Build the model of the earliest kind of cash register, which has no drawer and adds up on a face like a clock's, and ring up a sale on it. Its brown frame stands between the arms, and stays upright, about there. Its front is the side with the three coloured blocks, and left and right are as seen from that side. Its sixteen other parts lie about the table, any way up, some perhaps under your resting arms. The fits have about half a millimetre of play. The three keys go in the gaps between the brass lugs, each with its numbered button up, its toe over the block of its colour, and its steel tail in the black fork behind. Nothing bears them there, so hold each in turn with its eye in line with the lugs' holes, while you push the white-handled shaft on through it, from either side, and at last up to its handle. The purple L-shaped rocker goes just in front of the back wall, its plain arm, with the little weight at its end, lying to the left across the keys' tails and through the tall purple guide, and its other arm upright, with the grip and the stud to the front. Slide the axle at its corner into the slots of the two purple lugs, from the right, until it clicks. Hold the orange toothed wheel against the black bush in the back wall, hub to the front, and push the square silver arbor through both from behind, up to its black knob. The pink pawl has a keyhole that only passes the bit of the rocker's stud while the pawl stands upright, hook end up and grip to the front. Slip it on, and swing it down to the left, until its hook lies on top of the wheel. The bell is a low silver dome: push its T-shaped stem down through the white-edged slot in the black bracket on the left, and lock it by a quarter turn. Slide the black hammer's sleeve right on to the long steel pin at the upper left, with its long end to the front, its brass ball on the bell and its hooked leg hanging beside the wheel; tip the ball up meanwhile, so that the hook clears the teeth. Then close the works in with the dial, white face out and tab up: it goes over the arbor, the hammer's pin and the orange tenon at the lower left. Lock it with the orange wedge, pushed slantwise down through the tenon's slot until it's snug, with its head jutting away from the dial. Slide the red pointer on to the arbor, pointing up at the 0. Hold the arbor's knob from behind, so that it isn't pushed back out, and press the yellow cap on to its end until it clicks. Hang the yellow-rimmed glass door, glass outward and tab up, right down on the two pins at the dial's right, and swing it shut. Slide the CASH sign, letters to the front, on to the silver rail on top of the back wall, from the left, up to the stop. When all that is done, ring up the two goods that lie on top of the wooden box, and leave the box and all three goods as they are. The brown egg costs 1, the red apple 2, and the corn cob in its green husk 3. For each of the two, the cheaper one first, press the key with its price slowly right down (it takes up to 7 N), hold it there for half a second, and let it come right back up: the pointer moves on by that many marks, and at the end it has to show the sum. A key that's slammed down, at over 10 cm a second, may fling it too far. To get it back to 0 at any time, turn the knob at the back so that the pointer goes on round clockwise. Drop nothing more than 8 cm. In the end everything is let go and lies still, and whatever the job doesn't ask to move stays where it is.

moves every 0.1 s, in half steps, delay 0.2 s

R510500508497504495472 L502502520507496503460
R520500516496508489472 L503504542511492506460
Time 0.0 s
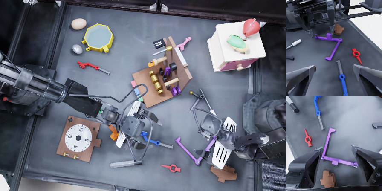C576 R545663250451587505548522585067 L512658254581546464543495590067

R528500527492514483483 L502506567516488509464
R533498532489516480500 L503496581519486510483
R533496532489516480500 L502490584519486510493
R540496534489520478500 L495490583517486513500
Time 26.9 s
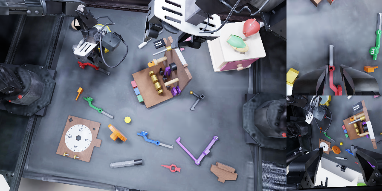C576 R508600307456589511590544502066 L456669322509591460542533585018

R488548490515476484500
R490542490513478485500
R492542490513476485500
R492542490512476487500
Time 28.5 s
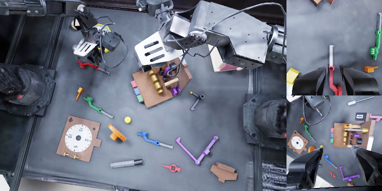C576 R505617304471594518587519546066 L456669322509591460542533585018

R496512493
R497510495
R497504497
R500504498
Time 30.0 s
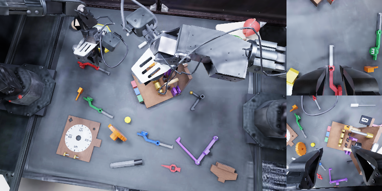C576 R504625301477595522575502566066 L456669322509591460542533585018

R498538490517464482500
R500536490517464482500
R498534490517464482500
R500534490516466480500
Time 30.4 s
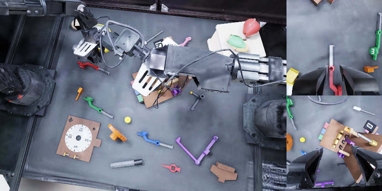C576 R504632299483595527557487581066 L456669322509591460542533585018

R500534490516466480500
R499532488516466480500
R500530490516464480500
R500530490514466481500
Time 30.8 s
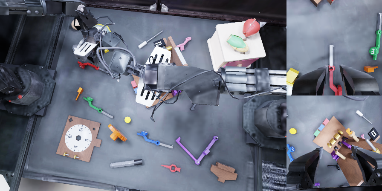C576 R504639297488594533534472590066 L456669322509591460542533585018

R500530490514466481500
R502530489514466479500
R499528488514464479500
R499528488514466479500
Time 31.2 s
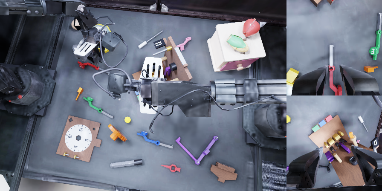C576 R504645296492592539508461592066 L456669322509591460542533585018

R500526490514466481500
R502526489514466481500
R499526488514466479500
R499524486514466479500
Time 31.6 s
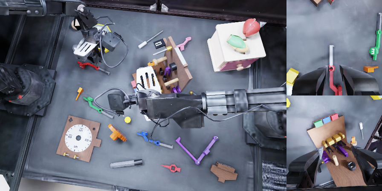C576 R504650293494589545481455587066 L456669322509591460542533585018

R501524487514466479500
R501522487514466479500 L503502497507504513500
R501524487513466477500 L509504494514508526500
R501522487514466479500 L514504489521516532500
